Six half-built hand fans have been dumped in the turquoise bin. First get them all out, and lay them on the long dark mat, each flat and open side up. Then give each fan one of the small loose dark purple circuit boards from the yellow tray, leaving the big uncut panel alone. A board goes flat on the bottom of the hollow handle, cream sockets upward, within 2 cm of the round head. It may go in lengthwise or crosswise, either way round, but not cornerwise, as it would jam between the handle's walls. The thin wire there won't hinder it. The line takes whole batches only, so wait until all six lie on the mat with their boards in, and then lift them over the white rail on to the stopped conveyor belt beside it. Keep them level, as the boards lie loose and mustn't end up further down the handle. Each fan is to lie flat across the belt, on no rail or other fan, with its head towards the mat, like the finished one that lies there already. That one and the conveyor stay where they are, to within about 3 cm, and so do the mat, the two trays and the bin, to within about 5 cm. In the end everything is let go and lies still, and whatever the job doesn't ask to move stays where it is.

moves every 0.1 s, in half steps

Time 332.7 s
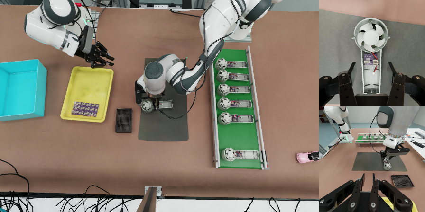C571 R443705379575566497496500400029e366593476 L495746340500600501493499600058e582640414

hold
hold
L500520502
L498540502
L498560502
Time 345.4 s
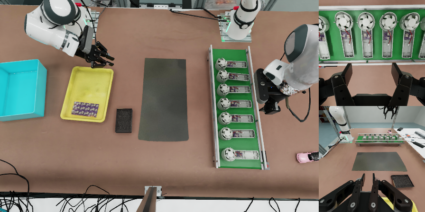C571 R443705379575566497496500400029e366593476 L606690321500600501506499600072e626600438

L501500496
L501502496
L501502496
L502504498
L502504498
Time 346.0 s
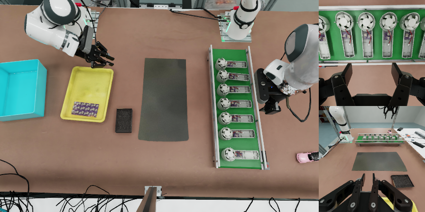C571 R443705379575566497496500400029e366593476 L606690320500600501505499600072e626600438

done
